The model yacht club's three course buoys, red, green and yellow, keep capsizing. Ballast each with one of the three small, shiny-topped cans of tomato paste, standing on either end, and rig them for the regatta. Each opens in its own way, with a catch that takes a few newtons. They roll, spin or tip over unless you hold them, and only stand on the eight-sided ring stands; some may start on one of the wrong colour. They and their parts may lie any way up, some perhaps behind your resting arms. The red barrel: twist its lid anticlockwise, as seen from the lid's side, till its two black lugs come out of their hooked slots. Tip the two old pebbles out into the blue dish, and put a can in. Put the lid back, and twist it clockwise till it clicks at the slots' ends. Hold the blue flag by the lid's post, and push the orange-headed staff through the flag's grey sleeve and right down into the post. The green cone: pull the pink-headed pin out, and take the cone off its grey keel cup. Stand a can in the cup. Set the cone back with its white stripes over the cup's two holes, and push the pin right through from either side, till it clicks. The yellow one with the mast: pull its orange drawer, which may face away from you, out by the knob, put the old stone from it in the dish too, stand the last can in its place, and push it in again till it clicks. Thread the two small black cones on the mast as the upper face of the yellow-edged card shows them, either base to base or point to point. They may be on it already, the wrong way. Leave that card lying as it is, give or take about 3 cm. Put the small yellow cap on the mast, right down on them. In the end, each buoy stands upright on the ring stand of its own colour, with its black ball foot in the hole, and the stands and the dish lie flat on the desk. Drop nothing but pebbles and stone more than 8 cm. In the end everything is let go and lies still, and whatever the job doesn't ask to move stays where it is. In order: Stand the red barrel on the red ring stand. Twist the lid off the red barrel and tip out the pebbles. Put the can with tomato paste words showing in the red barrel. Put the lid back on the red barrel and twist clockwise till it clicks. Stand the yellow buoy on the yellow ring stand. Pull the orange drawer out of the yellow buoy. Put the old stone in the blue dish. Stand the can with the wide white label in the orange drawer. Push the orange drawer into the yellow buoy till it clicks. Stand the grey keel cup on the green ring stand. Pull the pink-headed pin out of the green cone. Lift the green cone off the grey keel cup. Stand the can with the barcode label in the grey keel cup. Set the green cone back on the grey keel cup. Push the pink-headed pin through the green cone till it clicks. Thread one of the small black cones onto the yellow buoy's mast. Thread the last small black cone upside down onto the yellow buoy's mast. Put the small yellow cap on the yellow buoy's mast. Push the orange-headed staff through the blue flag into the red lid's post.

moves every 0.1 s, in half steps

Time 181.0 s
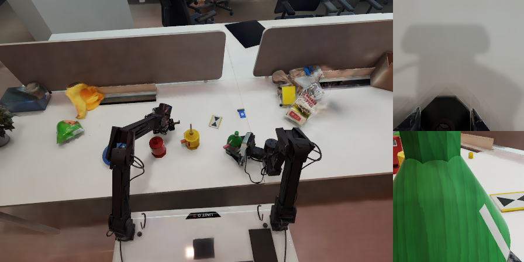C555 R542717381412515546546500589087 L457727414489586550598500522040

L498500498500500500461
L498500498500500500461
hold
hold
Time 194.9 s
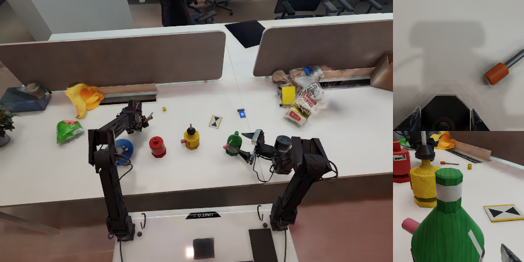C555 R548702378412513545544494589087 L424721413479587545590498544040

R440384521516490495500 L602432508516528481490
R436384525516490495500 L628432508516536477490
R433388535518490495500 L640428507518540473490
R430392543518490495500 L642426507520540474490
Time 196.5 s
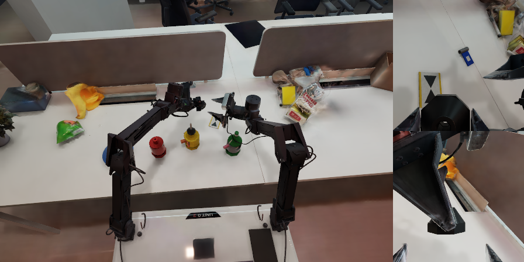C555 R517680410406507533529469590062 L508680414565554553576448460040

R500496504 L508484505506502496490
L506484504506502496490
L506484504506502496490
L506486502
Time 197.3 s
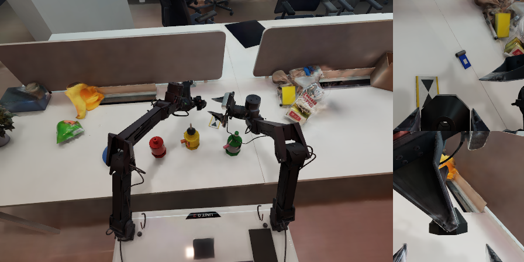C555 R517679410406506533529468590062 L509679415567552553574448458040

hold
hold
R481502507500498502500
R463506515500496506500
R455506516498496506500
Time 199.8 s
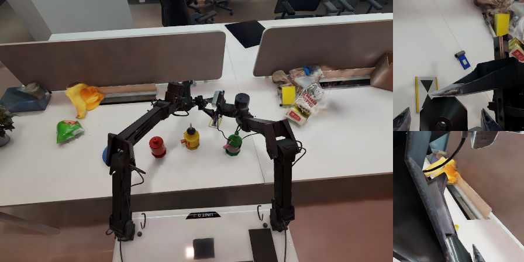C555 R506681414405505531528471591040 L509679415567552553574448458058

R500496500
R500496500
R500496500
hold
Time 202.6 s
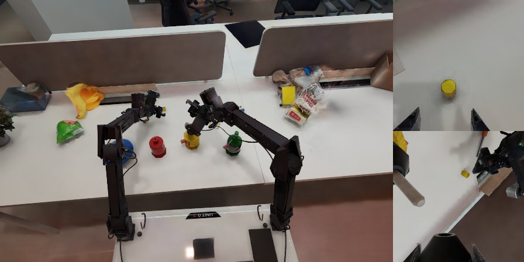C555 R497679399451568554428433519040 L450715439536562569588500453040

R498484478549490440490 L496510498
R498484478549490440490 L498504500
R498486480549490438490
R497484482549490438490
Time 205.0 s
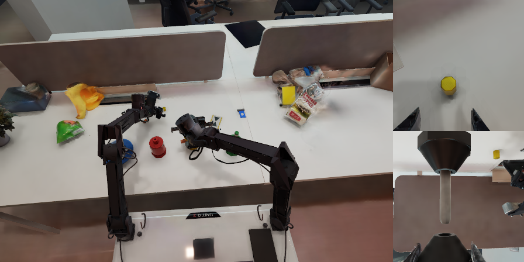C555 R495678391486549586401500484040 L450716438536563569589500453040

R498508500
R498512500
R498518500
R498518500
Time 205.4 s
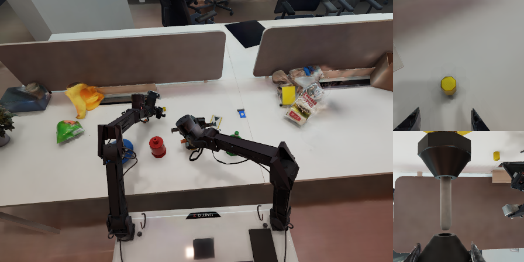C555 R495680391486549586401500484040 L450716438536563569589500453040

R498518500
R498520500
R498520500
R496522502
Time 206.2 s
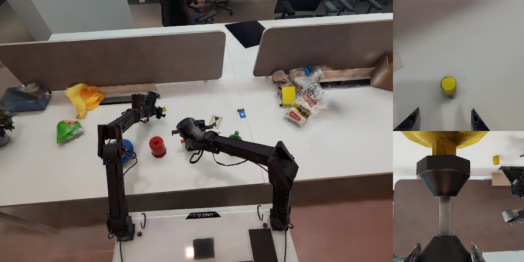C555 R495684391486549586401500484040 L450716438536563569589500453040

R498524502
R498526502
R498526502
R498524502
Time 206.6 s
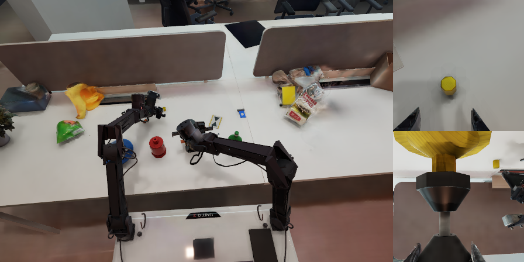C555 R494686391486549586401500484040 L450716438536563569589500453040

R498522502
R500524502
R500526502
R500500500500500500490
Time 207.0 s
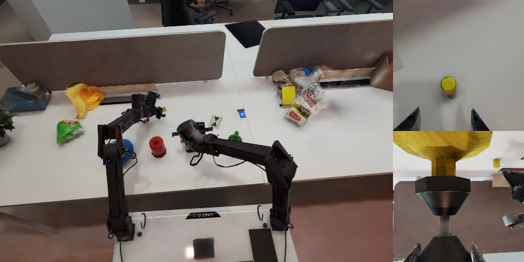C555 R494687391486547587401499484040 L450716438536563569589500453040

hold
R500504500
hold
hold
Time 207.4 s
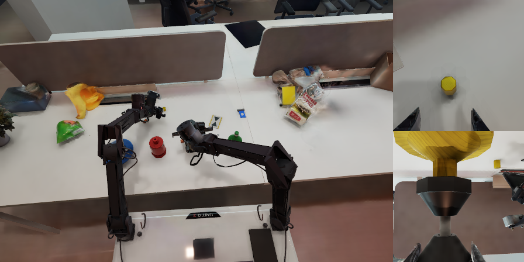C555 R495687391486548587401500484040 L450716438536563569589500453040

R498510502
R498516502
R498516502
R498522502
R500526502
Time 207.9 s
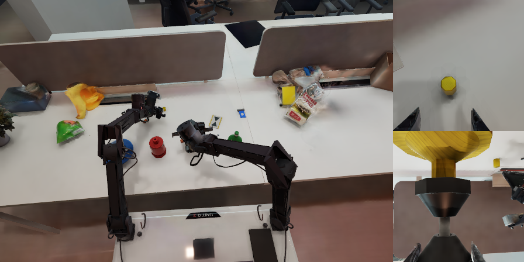C555 R494687391486547587401499484040 L450716438536563569589500453040

R500526500
R498526500
R498526500494498498490
R500526498494498498490
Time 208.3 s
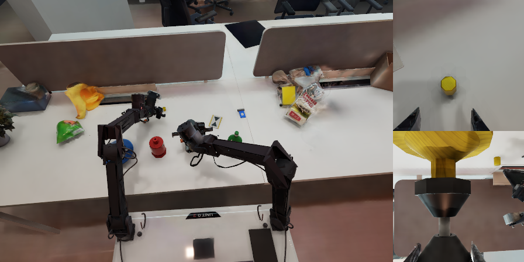C555 R494687392486546588401499485040 L450716438536563569589500453040

R498526498494498498490
R498526498494498498490
R498524498494498498490
R498524498494498498490
R498524498494498498490
R498526498492498497521 L509516515498496500500
R498528498492498495521 L516530531498492500500
R498526498492498495518 L521540536498494500500
L523538536
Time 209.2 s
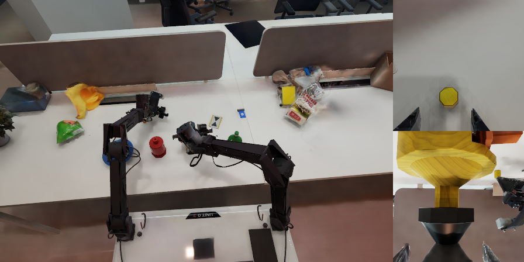C555 R495692391487550585401501484059 L453722444534564569590501456040

R501480482 L518524531
R505470462 L510516523
R508464452 L507508511
R511466457 L506502502
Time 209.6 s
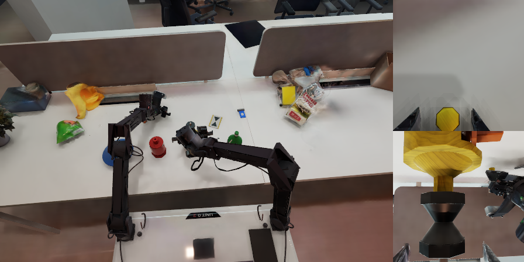C555 R495688385485550585402500483059 L454725447533564569590501456040

R512480477
R509490491
R506494500
R504492500
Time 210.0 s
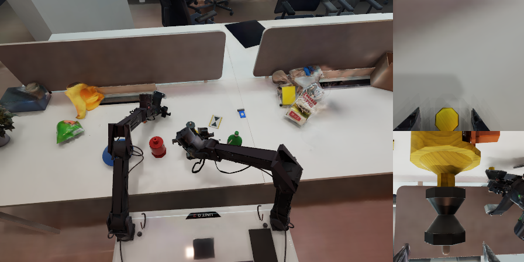C555 R495687383486550585401500483059 L454725447533564569590501456040

R504492500 L502500500500500500461
R504492500 L502500500500500500461
R502492500 L500500500500500500475
R502494500 L500500500500500500483
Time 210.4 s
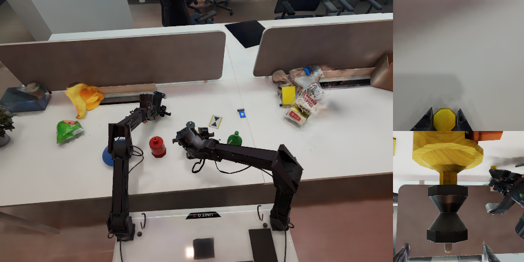C555 R496686383486550586401501484059 L455725447533564569590501456018

L500500500500500500483
L500500500500500500483
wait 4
R504500500489506511500
R506500498480510521500
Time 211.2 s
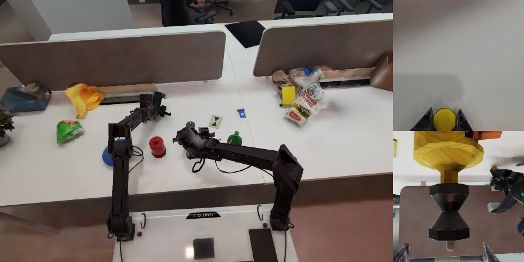C555 R496686383487552585401497487059 L455725447533564569590501456018

R510500499467516538500 L500478500
R512502497458522547500 L500456498
R514502495452526554500 L512440481502506500490
R515502493447526556500 L525430466504512500490
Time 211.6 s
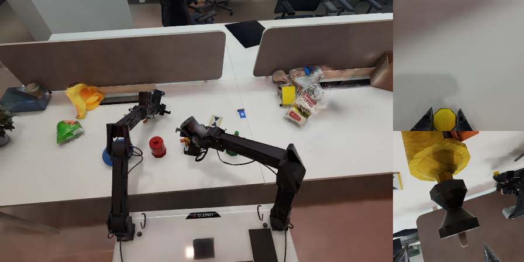C555 R499685383482566573405468506059 L455719446534564569590500456018

R515504491447526556500 L549428438502522500490
R513502491447526556500 L567436413500532500490
R511502489447526558500 L576432402500536500490
R509498491447526558500 L576428400502538500490
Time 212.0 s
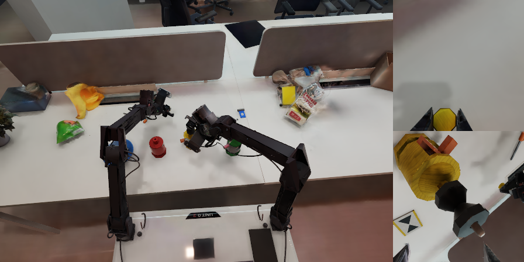C555 R503685383468577555425444535059 L467706431545564562581500441018

R509496491447526558500 L574428400500538500490
R507496491447526558500 L574430398500538500490
R507496489447526558500 L572434395500536500490
R507498489447524558500 L573434393498536500490
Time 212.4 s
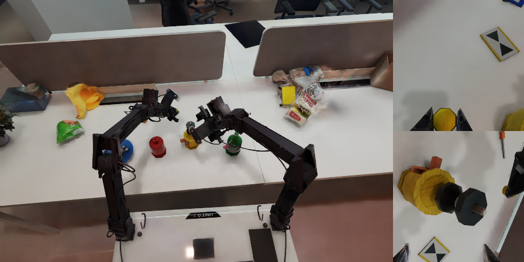C555 R506684382450578539455439565059 L480692413557564551566501425018

R505494490447524560500 L572434395498538500490
R505490492449526560500 L571436393498538500490
R503488492449526560500 L564442403498534500490
R504486494449524560500 L557446412498530500490
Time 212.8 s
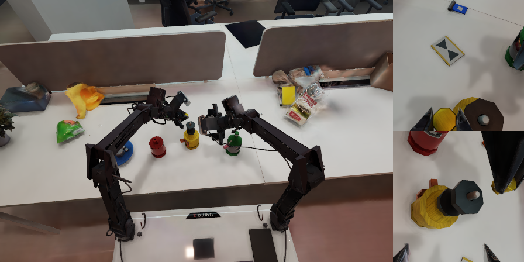C555 R509684382431567528490452587059 L493680395566565537549501413018

R504486494449524562500 L537476441498520498490
R506484494449524562500 L521504464500514498490
R504480494451522558500 L507512483500508500490
R504480496456520555500 L503506492
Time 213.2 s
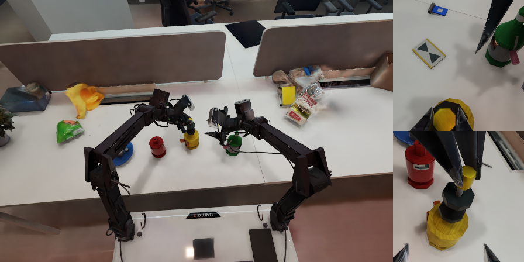C555 R512683382418551525516478596059 L496680389569565532543500410018

R502482496466514543500 L502498496
R500482496475510534500 L502496496
R496484496486504521500 L502496496
R496488496493498511500 L502496496
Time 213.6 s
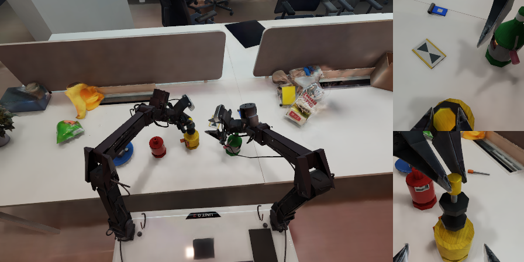C555 R512681382411537527529499596059 L496680389569565532542501409018

R496494496498496506500 L502498496
R496496496500496504500 L502498496
R496496496
R496498496
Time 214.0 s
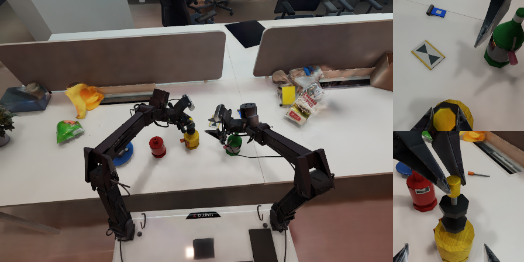C555 R512681382411536527528499596059 L496679389569565532542501409018

R498498496
hold
hold
hold
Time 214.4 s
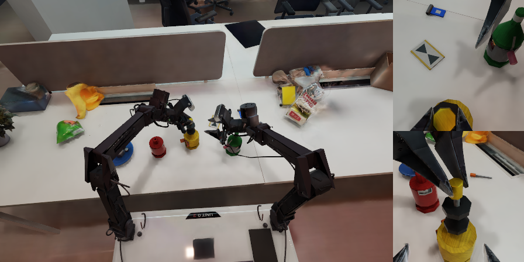C555 R512680381410535526527499596059 L496679388569565532541500409018

hold
L500500502500500496490
L498502502502500494490
hold
hold
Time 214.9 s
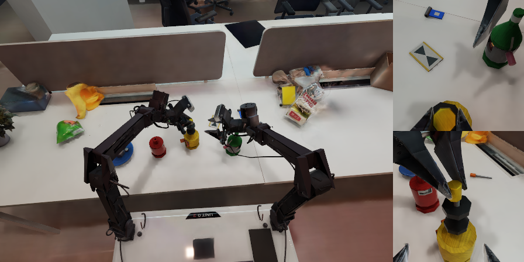C555 R512680381410535526527499596059 L497680388571563532541500409018

L500504504
L500510502
L500512502
L500512502
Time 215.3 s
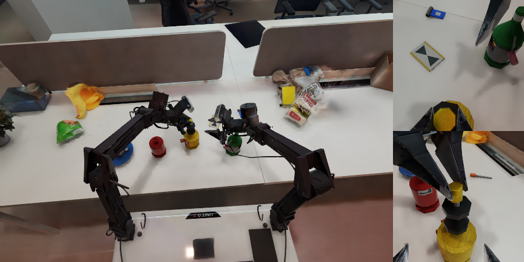C555 R512680381410535526527499596059 L496681388571563532541501409018

L500514502
L498514500
L498514500
L500516502
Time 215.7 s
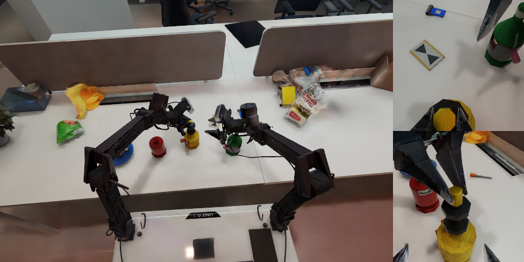C555 R512680381410535526527499596059 L496683389571562533541501409018

L500514502
L500508502
L500506500
L500506500
L500506500
L500506500
L500506500
L500506500
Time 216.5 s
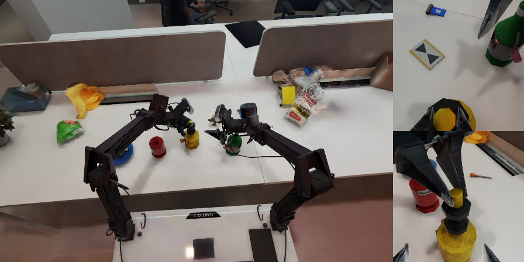C555 R512680381410535526527499596059 L496684389571562533541501409018

L500504500
hold
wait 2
R513510519496510498500 L500500500500500500521
R527518540492520495500 L500500500500500500521
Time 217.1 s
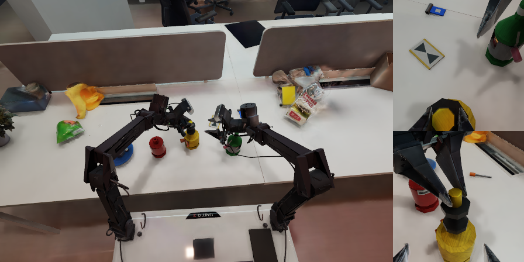C555 R513681383411536527529501596059 L496684389571562533541501409028

R549530570489536491500 L500502500500500500517
R561534591489548487500
R570536602489554487492 L481484492
R574536606487558487492 L461468485
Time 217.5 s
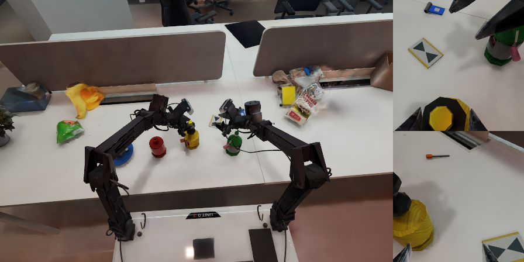C555 R525689399425546548556505583055 L495684388571563532541500409037

R578542600487558487495 L432478495498492504500
R585548595487558487500 L417496509496486506500
R592558581489556489500 L401534532493476508500
R597562572491556489500 L392554546491468509500
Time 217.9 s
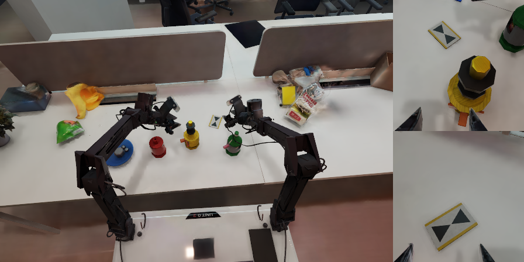C555 R540700415449556565581506559052 L479685391566565538551498414037

R599564564493554489500 L385564557493464511500
R600566560495554492500 L383568563493462511500
R594558556495550492500 L383568563493462511500
R586552553497546492500 L383566563491462511500
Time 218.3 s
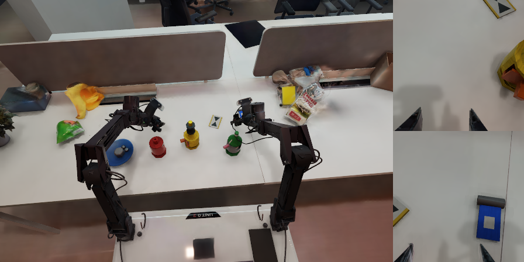C555 R556713423472563573594503533052 L460696401553571546567497426037

R567534541498536494500 L381564563491462511500
R550524530500526496500 L381560565493462513500
R527506518502514496500 L387556563495464514500
R513496513502508498500 L393554560493466511500
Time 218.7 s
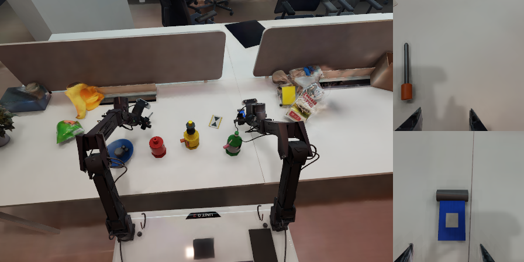C555 R566720428486565575598501517052 L436711413535578552584498446037

R503490508 L416540546495474508500
R504492504 L437528531497480508500
R504496502 L465510517500488506500
R504496502 L485500511500494504500
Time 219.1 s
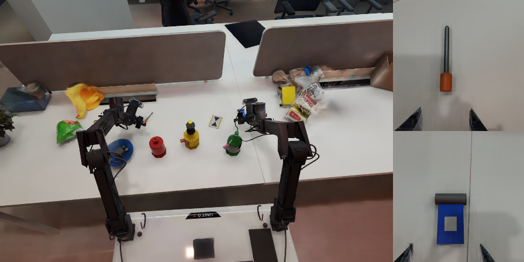C555 R566719429487565575599501516052 L427716418528580553589499455037

R502496502 L494496506
L496496502
L496500500
L496500500
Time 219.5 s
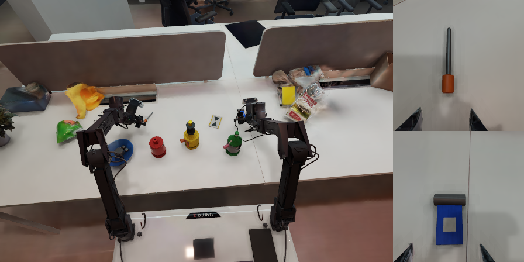C555 R566719429488565575599500516052 L426716419527580553589500455037

L496498500
hold
hold
hold
R497512518 L507518513
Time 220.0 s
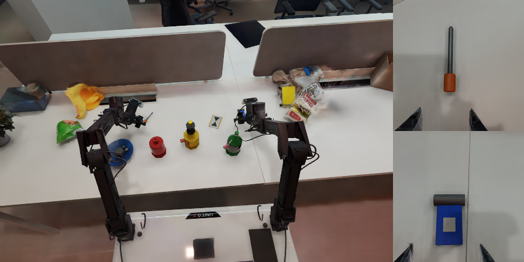C555 R566719430488564575599500516052 L426716419526580553590500456037

R493526538 L516536527
R493538544502500500500 L519548534
R493540542 L518546531502500500500
R495526536 L510530527
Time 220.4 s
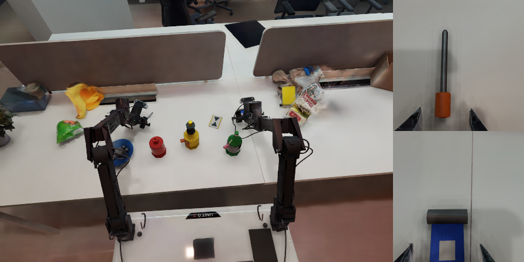C555 R565726437488565575599500516052 L429725424526581553589500455037

R496518530 L506522525
R497508516 L503510514
R498506506 L499504508
hold
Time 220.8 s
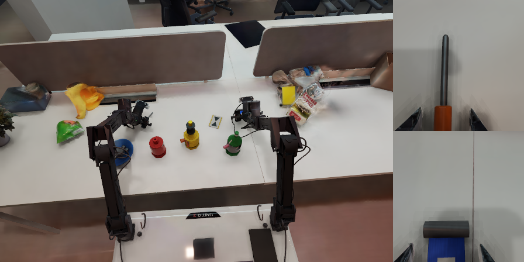C555 R564727440488564576599500516052 L430727426526580553590500455037

hold
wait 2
R500500500500500500460 L500500502500500500463
R500500500500500500460 L500500500500502500463
R500500500500500500462 L500500500500500500477
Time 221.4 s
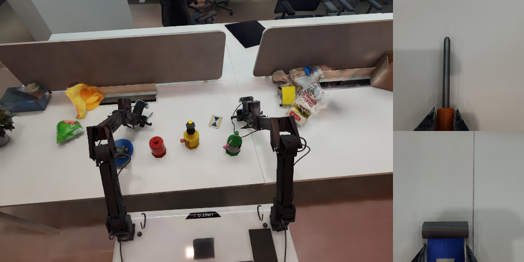C555 R564727440488564576599500516029 L430727426526580554590501455014

R500500500500500500472 L500502498500500500487
R500500500500500500472 L500500498500500500488
R500500500500500500472 L500500498500500500488
hold
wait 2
